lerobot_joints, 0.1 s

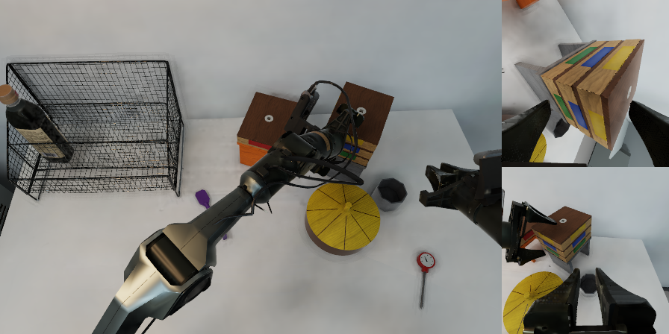R joints -28 59 -40 56 35 -71, 313 -337 248, 84 10 -53, 12 -99 0, 21. L joints -49 138 -132 0 33 -91, 445 -205 174, 53 -60 -59, 40 -44 81, 99. Camera 25 15 792, 50 -3 -87, -5 -100 0
{"right_j1.pos": -28.4, "right_j2.pos": 58.5, "right_j3.pos": -39.7, "right_j4.pos": 56.4, "right_j5.pos": 34.9, "right_j6.pos": -70.9, "right_grip.pos": 21, "left_j1.pos": -48.6, "left_j2.pos": 138.0, "left_j3.pos": -132.0, "left_j4.pos": -0.2, "left_j5.pos": 32.5, "left_j6.pos": -90.9, "left_grip.pos": 99}

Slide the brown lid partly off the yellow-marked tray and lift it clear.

{"right_j1.pos": -28.4, "right_j2.pos": 58.5, "right_j3.pos": -39.7, "right_j4.pos": 56.4, "right_j5.pos": 34.9, "right_j6.pos": -70.9, "right_grip.pos": 21, "left_j1.pos": -48.5, "left_j2.pos": 137.6, "left_j3.pos": -131.4, "left_j4.pos": -0.5, "left_j5.pos": 31.9, "left_j6.pos": -90.7, "left_grip.pos": 100}
